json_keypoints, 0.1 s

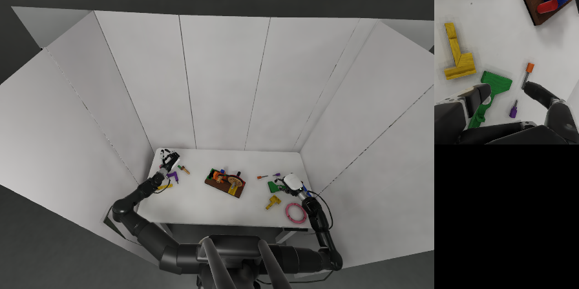R 418 -335 182, 31 32 -89, 76 47 44, 37, tips -9 120 178, -7 180 178, -9 119 109, -35 125 113, -59 129 105. L 615 390 269, 77 51 38, 64 -61 -47, 10, tips 6 134 177, 7 166 176, 12 121 112, 39 124 115, 64 129 106. Camera -107 55 1200, 64 -1 -77, 1 -100 1
{"right": {"points": [380.2, -373.1, 289.3, 395.7, -348.1, 169.5, 439.4, -320.9, 194.5], "thumb": [-9.2, 120.4, 177.8], "index": [-7.1, 179.9, 178.2], "middle": [-8.9, 118.8, 108.6], "ring": [-34.6, 125.1, 113.0], "little": [-58.7, 128.8, 105.4]}, "left": {"points": [522.7, 329.1, 223.4, 624.8, 380.9, 262.3, 605.8, 399.2, 276.4], "thumb": [6.3, 133.7, 177.4], "index": [6.6, 165.9, 175.8], "middle": [11.8, 121.4, 112.0], "ring": [38.9, 124.4, 115.2], "little": [64.0, 129.1, 105.8]}}

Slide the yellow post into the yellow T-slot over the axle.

{"right": {"points": [354.6, -334.2, 251.4, 368.5, -343.6, 128.8, 414.3, -308.3, 146.2], "thumb": [-9.1, 121.2, 177.7], "index": [-7.0, 179.2, 178.1], "middle": [-8.9, 118.8, 108.4], "ring": [-34.5, 125.1, 112.9]}, "left": {"points": [522.7, 329.1, 223.5, 626.4, 379.4, 261.1, 604.2, 400.7, 277.7], "thumb": [6.2, 134.6, 177.1], "index": [6.5, 165.3, 175.5]}}
